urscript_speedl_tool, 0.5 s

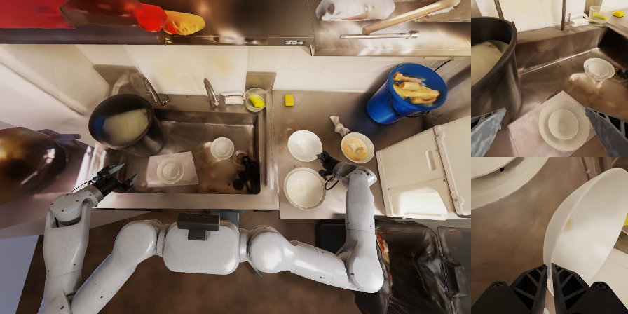R 414 881 283, -24 72 65, -58 -64 50, 2. L -479 808 192, 38 58 72, 89 0 -46, 83. Camera 1140, 0 95 30, 100 0 0

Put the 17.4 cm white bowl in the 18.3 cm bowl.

speedl(in_tool([0.001, 0.023, -0.049, 0.01, 0.00, 0.00]), a=5) # right
rq_move(255) # right
speedl(in_tool([0.000, 0.000, 0.000, 0.00, 0.00, 0.00]), a=5) # left
rq_move(0) # left
